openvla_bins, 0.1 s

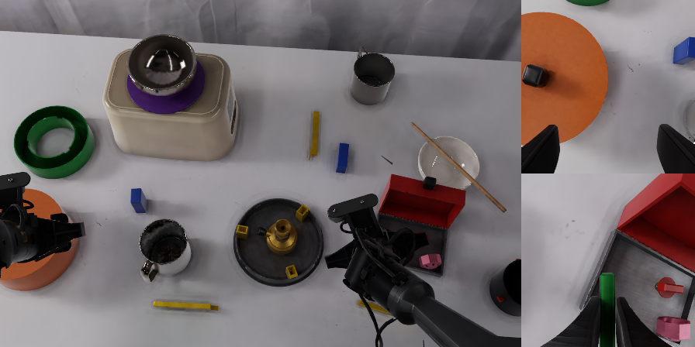R 202 120 945, 25 -3 97, 93 -28 -25, 11. L -337 94 837, -7 4 100, 99 -15 7, 67. Camera 981, 0 -44 -90

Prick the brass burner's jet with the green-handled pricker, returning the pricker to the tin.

134 126 131 127 126 142 1 128 128 128 128 128 128 173
